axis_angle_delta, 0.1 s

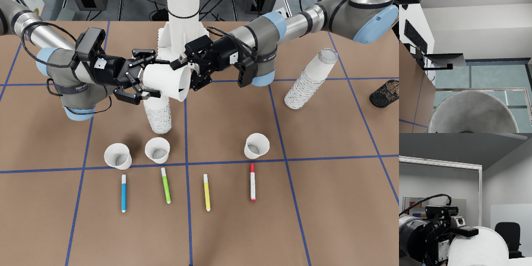R 507 -56 403, 27 96 9, 96 -27 0, 88. L 508 -34 404, 49 -87 -6, -3 -8 100, 80. Camera 840 -15 825, -41 7 -91, 6 100 5

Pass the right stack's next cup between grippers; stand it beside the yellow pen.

right position: -0.1 -0.4 0.0; rotation: -0.18 0.68 -0.71 0.1
left position: 0.2 0.7 0.1; gripper: 8.0
